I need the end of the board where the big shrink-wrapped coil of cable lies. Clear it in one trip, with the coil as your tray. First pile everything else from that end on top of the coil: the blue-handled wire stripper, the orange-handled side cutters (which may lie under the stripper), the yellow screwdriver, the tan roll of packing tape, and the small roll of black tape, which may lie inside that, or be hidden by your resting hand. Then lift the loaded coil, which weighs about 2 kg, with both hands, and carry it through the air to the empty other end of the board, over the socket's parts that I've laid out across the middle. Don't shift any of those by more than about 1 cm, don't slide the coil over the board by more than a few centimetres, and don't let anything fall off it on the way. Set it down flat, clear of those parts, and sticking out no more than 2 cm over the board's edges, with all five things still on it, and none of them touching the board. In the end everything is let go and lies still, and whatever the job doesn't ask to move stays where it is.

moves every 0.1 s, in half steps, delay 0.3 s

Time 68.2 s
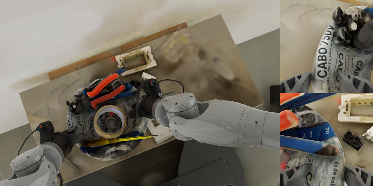C577 R494797316454582534585529545045e591707275 L448797296519583552589463526032e410690208

R513478498497494514490 L608468547508504488490
R516480497495494513490 L611468546508504488490
R520478499496494511490 L614468549508506488490
R513480498496494511490 L608468547508506488490
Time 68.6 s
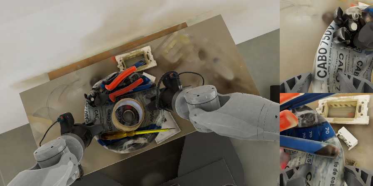C577 R507797321454582534585528545045e600702276 L461797301519584552589463526032e415696212

R511480498495494513490 L608468547508504488490
R517482500495494513490 L612468549510504491490
R513484498495494513490 L608468547510506491490
R511484498495494513490 L607468547508506488490
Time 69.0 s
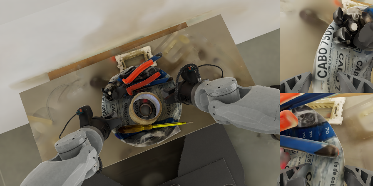C577 R519796326454582534585528545045e607696277 L473797306520583551589463526031e420702217

R515484499497496514490 L610466548508504488490
R511484498497496514490 L607466547508504490490e554530528
R511486498495494513490 L607466545508506490490e556528528
R515486499495494513490 L613466547507504487490
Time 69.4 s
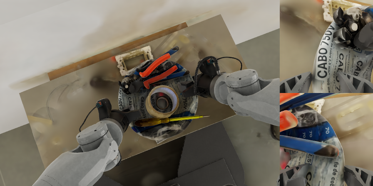C577 R532796331454582534585528545045e612691277 L486797311519583552589463526031e428706223

R510488497496494511490 L608466543508504488490
R509488499496494511490 L605464544508504488490
R512488502495494513490 L611464546508504490490
R510488501495494513490 L609462545508504490490
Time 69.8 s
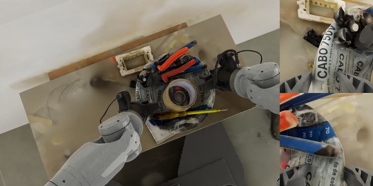C577 R545796336454582534585528545045e616686277 L498797316519583552589463526031e437711228

R509488503497494514490 L607462547508504488490
R511490504497494514490 L610462548508504488490
R504490501497494514490 L602462543508506490490
R499498502496494511490 L598468539508506490490
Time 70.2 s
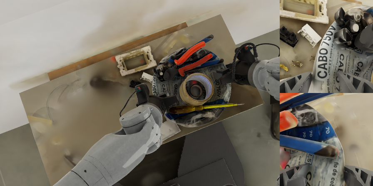C577 R557796340454582534585528545045e618683277 L511797321519583552589463526031e447713234

R501506503498494512490 L602476541508504490490e574500524
R496516501498494512490 L595486536508504488490e573500522
R483526494496492511490 L584496528507504487490
R465532490496492511490 L562502522508504490490
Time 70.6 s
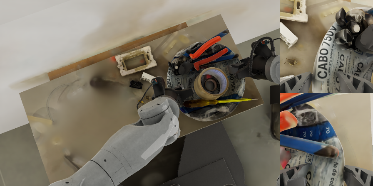C577 R569797344454582534585529544044e618682278 L522798326519583552589463526031e457714239

R459532490498494512490 L553504519508504490490
R457530489498494512490 L541504515508504490490
R461528490498494512490 L536502511506504489490
R465520496498494512490 L532498511505504491490
